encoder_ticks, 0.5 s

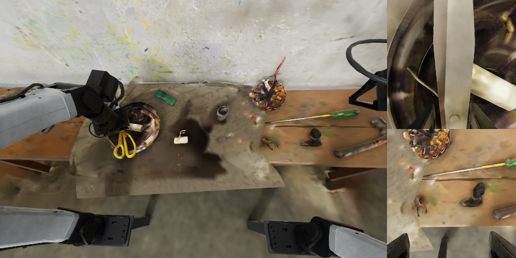R joints -13 77 98 -84 -6 -12, 272 -354 299, 46 0 -89, 1 -100 1, 67. L joints -8 93 60 -47 -9 -31, 319 290 64, 21 12 -97, 41 -91 -2, 31. Camera 58 1 555, 47 4 -88, 3 -100 -2
1905,2921,3158,1089,1985,1910,67,1953,3101,2735,1519,1949,1693,31

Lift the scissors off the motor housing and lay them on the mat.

1905,2921,3158,1089,1985,1910,68,1954,3076,2804,1393,1948,1694,24
